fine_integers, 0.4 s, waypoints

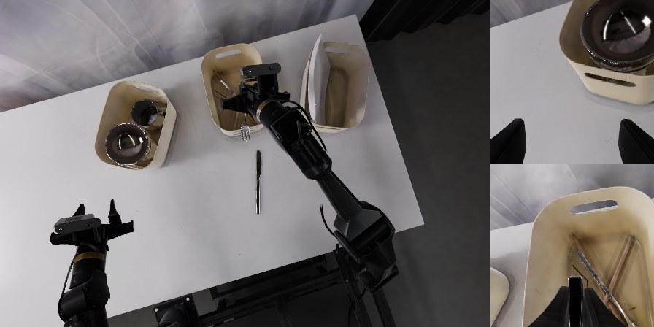R 558 -89 254, 67 19 -72, -7 -95 -32, 9. L 382 332 251, 74 7 -67, -15 -95 -27, 60. Camera 338 -24 918, 7 -2 -100, -28 -96 0
55833,-8886,25407,-26674,2548,-10147,873,38204,33159,25098,-26814,3751,-11808,5963

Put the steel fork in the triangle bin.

62682,-7801,27339,-24656,-321,-12678,0,38144,33110,25178,-26823,3720,-11762,5974
